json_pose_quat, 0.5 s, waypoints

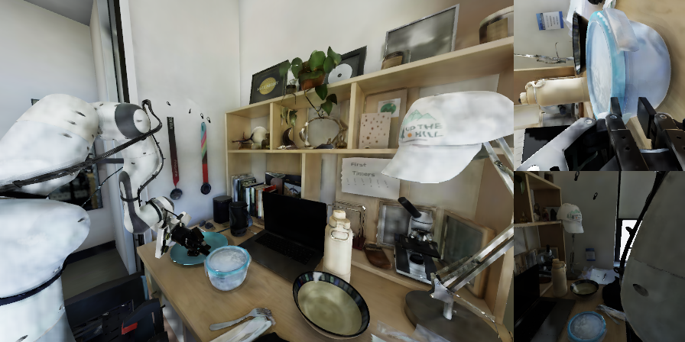R 409 122 79, 42 -87 -25, -10 23 -97, 23. Camera 165 -481 483, 65 75 -13, 76 -65 0
{"arm": {"position": [0.409, 0.122, 0.079], "rotation": [0.137, -0.171, 0.772, -0.597], "gripper": 0.023}}

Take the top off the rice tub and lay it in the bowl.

{"arm": {"position": [0.415, 0.098, 0.080], "rotation": [0.117, -0.150, 0.779, -0.598], "gripper": 0.024}}
